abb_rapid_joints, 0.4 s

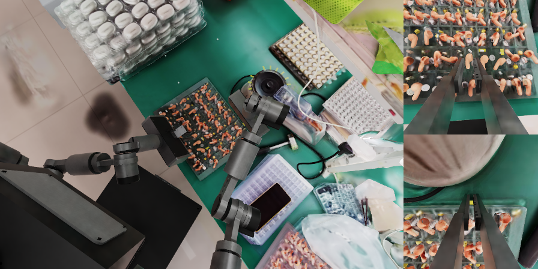R joints 149 -103 -85 -42 -15 94 30, 624 -206 18, 15 -5 -99, -41 -91 -1, 6. L joints -84 -124 154 -89 38 87 -31, 459 -58 58, 48 -26 -83, -41 -91 5, 14. Torso joints 595. Base. Camera 326 -194 903, 19 12 -98, 53 -85 0
T_ROB_R: MoveAbsJ [149.5,-103.3,-85.0,-42.4,-15.3,93.6,30.1], vmax, fine, tool0;
T_ROB_R: g_MoveTo 5.9;
T_ROB_L: MoveAbsJ [-83.9,-124.2,154.4,-89.5,37.7,86.8,-30.6], vmax, fine, tool0;
T_ROB_L: g_MoveTo 13.6;
Set_torso [594.9];
Set_base [0.0,0.0,0.0];

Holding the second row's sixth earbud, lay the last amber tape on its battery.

T_ROB_R: MoveAbsJ [149.4,-103.3,-85.0,-41.9,-15.3,93.1,30.1], vmax, fine, tool0;
T_ROB_R: g_MoveTo 5.5;
T_ROB_L: g_MoveTo 13.3;
